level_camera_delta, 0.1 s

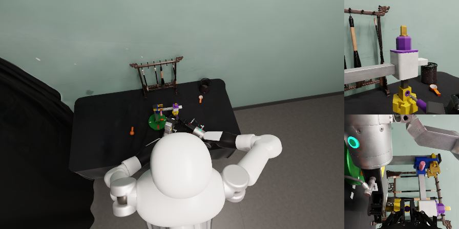R 14 1119 498, -82 -2 57, 4 -100 1, 9. L -2 1173 560, 32 5 95, 95 3 -32, 15. Camera 1267, -2 90 43, 100 2 0

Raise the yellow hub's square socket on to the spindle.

R499499504501499499491 L500500500500500500485
